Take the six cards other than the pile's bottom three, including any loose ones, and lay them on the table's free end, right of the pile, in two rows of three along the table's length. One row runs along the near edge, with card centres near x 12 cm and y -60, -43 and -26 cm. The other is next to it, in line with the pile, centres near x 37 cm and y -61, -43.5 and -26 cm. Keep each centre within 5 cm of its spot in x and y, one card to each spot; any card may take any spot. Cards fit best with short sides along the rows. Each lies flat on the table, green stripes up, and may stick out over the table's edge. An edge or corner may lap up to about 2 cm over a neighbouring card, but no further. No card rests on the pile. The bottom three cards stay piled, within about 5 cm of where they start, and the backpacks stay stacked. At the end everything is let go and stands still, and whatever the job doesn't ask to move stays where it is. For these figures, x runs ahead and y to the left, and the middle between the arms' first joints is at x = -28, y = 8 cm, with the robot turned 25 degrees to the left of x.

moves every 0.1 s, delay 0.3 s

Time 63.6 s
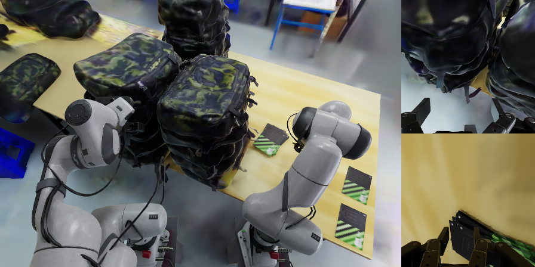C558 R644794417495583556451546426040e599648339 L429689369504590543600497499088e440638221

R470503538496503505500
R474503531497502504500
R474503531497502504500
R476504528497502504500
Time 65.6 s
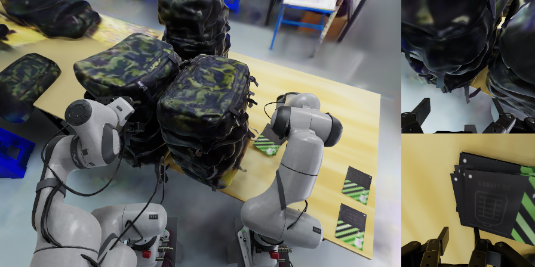C558 R623795443493587549439535429040e587655349 L429689369504590543600497499088e440638221

R494502501
R496501501
R498500500
hold
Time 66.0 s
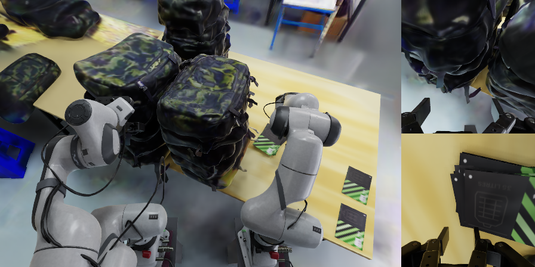C558 R623795443493587548440535428040e586655349 L429689369504590543600497499088e440638221

hold
hold
hold
hold
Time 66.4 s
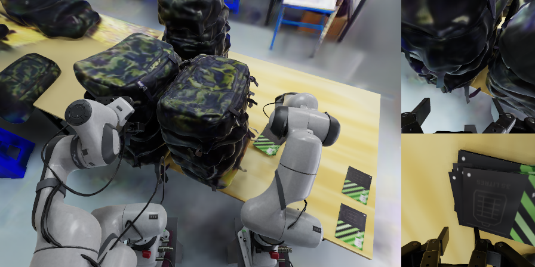C558 R622795443492587548440534427040e586655349 L429689369504590543600497499088e440638221

R499504500500500500460
R499510500500500500460
R499518500500500500463
R500525501501500500472
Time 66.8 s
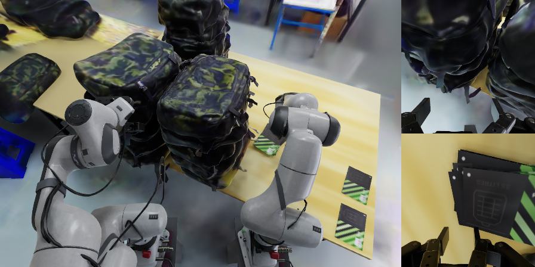C558 R622795443491587548440534427039e586656350 L429689369504590543600497499088e440638221

R500529502501500500481
R501529503502500500490
R501522504
R502517505
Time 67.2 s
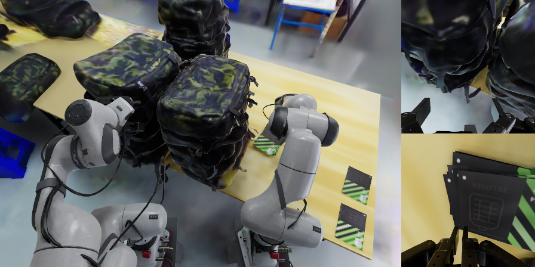C558 R621801442491588547440533427001e586659351 L429689369504590543600497499088e440638221

R502514505
R501509505
R501508504
R501507504
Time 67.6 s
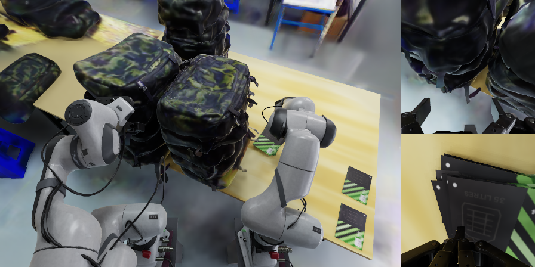C558 R622807442490588547440532427000e588663352 L429689369504590543600497499088e440638221

R501507503
R500508503
R500508502
R501508502
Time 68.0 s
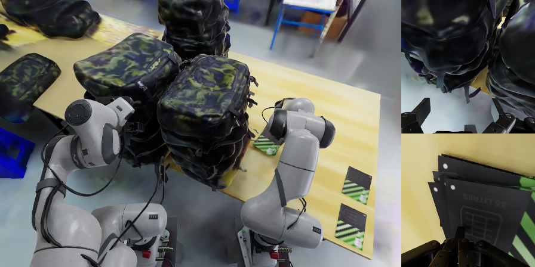C558 R622809442490588547440532427000e588665353 L429689369504590543600497499088e440638221

R501508502
R501510501
R500510501
R500510501
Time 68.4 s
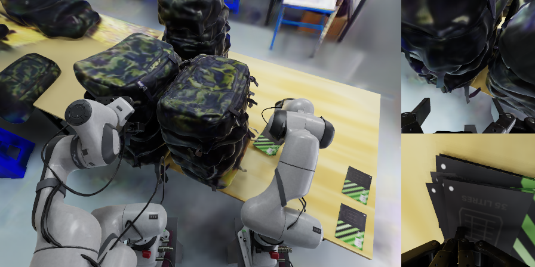C558 R622810443490588547440533427000e589667353 L429689369504590543600497499088e440638221

R500510500
R500510500
R500510500
R500510500
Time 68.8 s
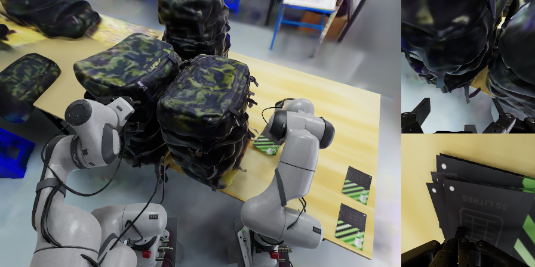C558 R622810443490587548440533427000e589667353 L429689369504590543600497499088e440638221

R500509500
R500509500
R500509500
R500509500
R500509500
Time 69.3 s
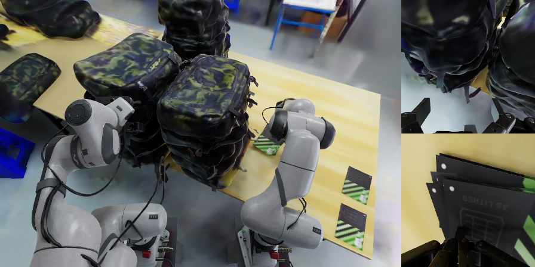C558 R622810443490587548440533427000e589667353 L429689369504590543600497499088e440638221

R500509500
R500509500
R501495510
R501480520
R506481530
R511484536
R515491538
R518498538
R518508535
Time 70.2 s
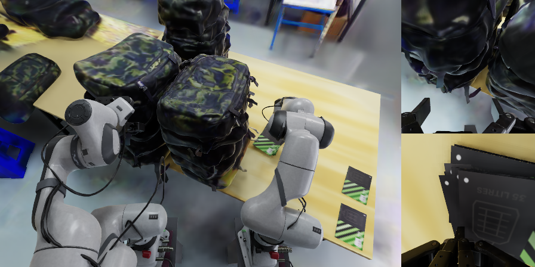C558 R623806450490587549440534428000e588668354 L429689369504590543600497499088e440638221

R517515533
R513518526
R510518520
R506513513
